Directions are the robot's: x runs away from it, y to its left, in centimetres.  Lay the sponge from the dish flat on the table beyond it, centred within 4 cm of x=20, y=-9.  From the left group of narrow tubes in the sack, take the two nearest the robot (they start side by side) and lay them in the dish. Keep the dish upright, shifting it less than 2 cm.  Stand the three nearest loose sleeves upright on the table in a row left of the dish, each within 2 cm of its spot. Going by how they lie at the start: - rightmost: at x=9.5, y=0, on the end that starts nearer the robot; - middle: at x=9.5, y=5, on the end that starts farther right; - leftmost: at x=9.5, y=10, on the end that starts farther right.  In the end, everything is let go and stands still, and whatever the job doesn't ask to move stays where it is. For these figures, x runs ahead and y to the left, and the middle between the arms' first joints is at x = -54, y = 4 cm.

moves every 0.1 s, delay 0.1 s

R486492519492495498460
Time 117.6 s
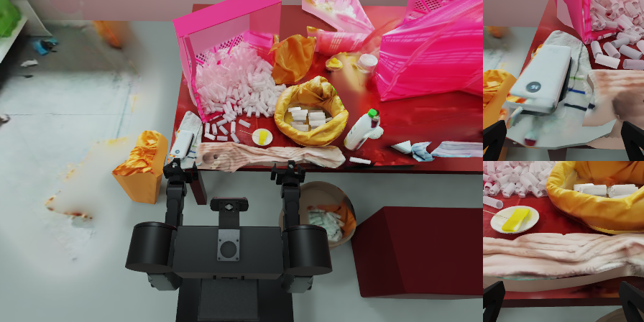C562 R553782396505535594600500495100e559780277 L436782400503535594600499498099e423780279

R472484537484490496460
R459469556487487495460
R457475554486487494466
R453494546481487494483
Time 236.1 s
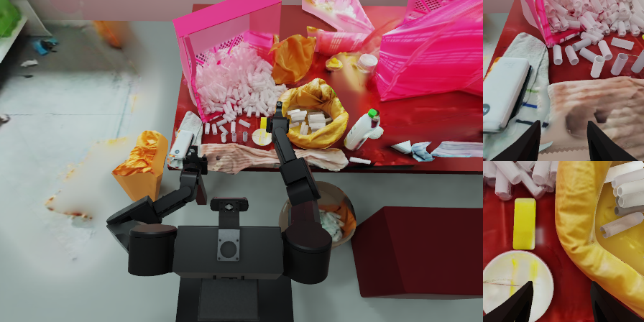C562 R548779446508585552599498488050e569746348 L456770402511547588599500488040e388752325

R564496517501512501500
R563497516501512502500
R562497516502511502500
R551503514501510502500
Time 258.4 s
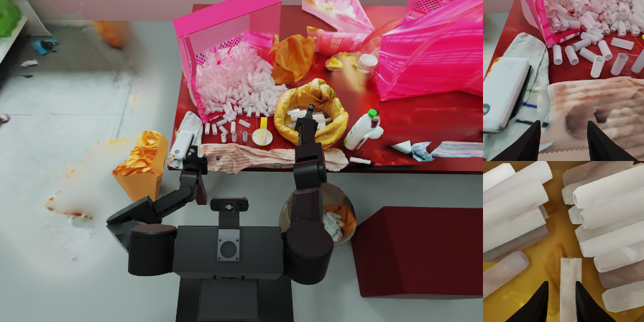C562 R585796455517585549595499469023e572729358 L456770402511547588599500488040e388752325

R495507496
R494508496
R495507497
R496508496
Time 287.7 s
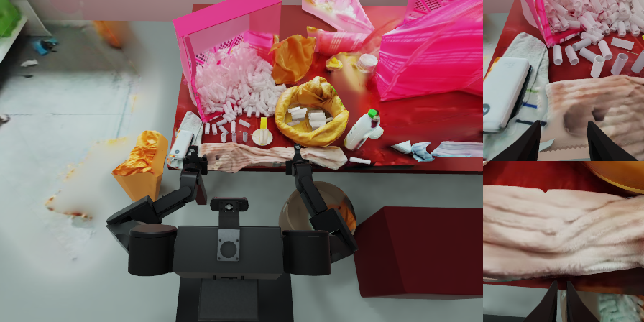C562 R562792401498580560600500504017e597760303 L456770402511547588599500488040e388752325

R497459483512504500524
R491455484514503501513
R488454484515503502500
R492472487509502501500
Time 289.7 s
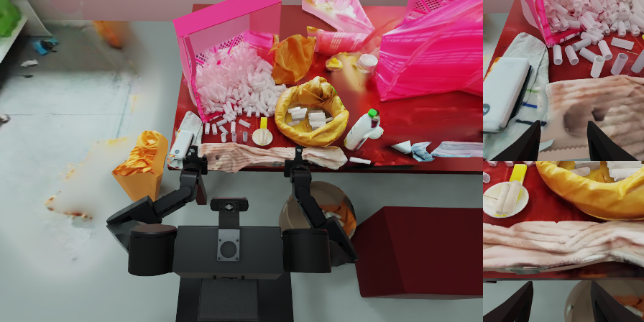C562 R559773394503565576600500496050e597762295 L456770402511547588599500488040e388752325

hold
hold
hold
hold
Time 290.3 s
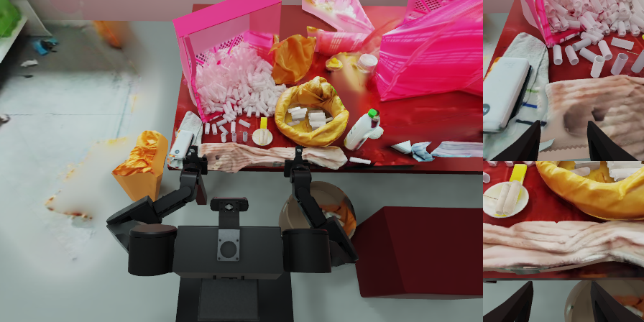C562 R559773394503565576600500496050e597762295 L456770402511547588599500488040e388752325

done
